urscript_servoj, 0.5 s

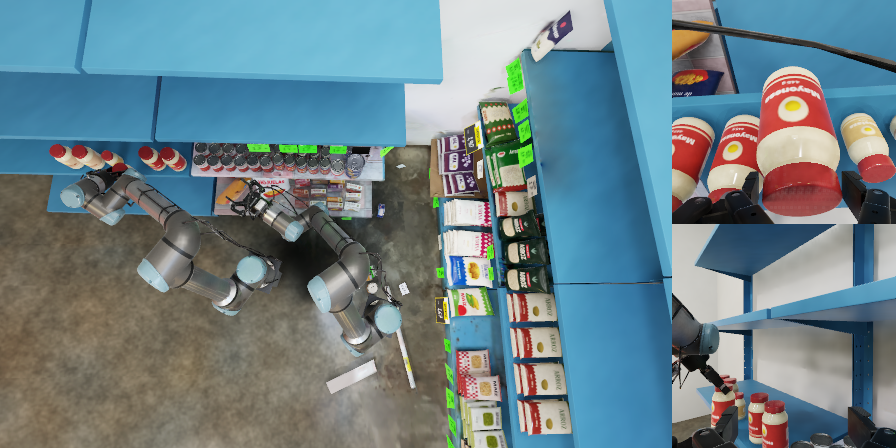R joints 145 -56 98 -222 -71 -180, 272 463 276, 28 96 0, 96 -28 0, 88. L joints 164 -67 89 -134 -122 51, 204 981 162, 60 16 -78, -27 96 -1, 70. Camera -18 -3 1656, 21 2 -98, 33 -94 5
servoj([2.5264, -0.9701, 1.7058, -3.8796, -1.2338, -3.1357]) # right
rq_move(0) # right
servoj([2.8631, -1.1687, 1.5565, -2.3470, -2.1318, 0.8977]) # left
rq_move(52) # left

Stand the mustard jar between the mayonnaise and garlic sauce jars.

servoj([2.8838, -1.1355, 1.5347, -2.3535, -2.1721, 0.9502]) # left
rq_move(167) # left
